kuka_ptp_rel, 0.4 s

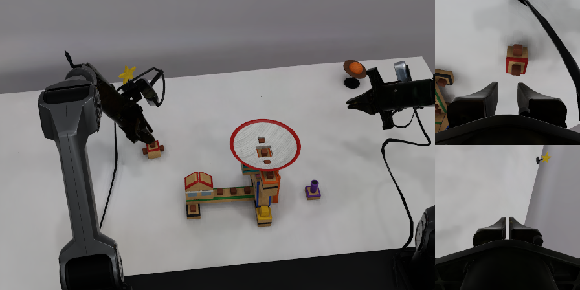R joints -22 113 -57 81 51 -29, 418 -271 168, 51 64 -58, 53 29 80, 4. L joints 2 135 -97 -35 61 101, 452 218 85, 3 -51 -86, 99 16 -6, 24. Camera -489 151 1047, 68 -7 -73, -11 -99 0

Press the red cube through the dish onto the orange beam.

R: GRIP(2.8)
L: PTP_REL {A1 0.12, A2 1.60, A3 -0.23, A4 -0.31, A5 -1.76, A6 3.01}
L: GRIP(24.1)
